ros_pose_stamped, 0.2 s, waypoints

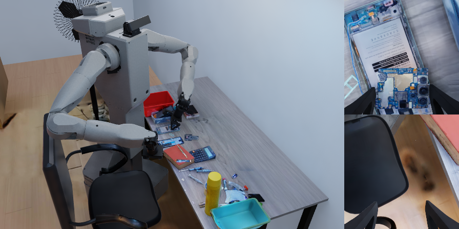R 428 -258 134, -19 31 -93, 85 52 0, 56. L 256 168 23, -30 -23 -93, -55 83 -3, 63. Camera 1248 -1262 1309, -47 68 -56, 82 57 0
right_pose: {position: {x: 0.4285, y: -0.2582, z: 0.1339}, orientation: {x: -0.479, y: -0.859, z: -0.089, w: 0.159}}
right_gripper: {position: 0.0565}
left_pose: {position: {x: 0.2558, y: 0.1681, z: 0.0229}, orientation: {x: 0.279, y: -0.941, z: 0.067, w: 0.179}}
left_gripper: {position: 0.0626}

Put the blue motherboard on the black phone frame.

right_pose: {position: {x: 0.4219, y: -0.2783, z: 0.1317}, orientation: {x: -0.498, y: -0.845, z: -0.098, w: 0.165}}
right_gripper: {position: 0.0599}
left_pose: {position: {x: 0.2567, y: 0.1700, z: 0.0220}, orientation: {x: 0.282, y: -0.941, z: 0.063, w: 0.178}}
left_gripper: {position: 0.0526}
